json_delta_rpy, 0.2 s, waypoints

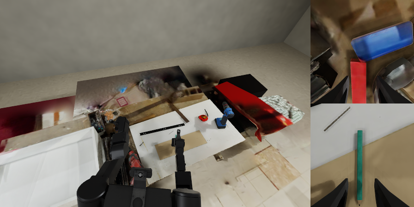R 483 -226 61, 47 -1 -88, -3 -100 0, 37. L 581 290 40, 9 13 -99, 96 -29 5, 39. Camera -57 -63 1210, 64 4 -77, 7 -100 1

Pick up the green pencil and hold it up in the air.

{"right": {"position": {"x": -5.8, "y": 1.1, "z": -10.1}, "rotation": {"roll": 0.6, "pitch": 1.1, "yaw": 0.2}}, "left": {"position": {"x": -2.1, "y": 5.8, "z": -11.2}, "rotation": {"roll": 0.1, "pitch": 0.4, "yaw": 0.4}, "grip": 0.38}}
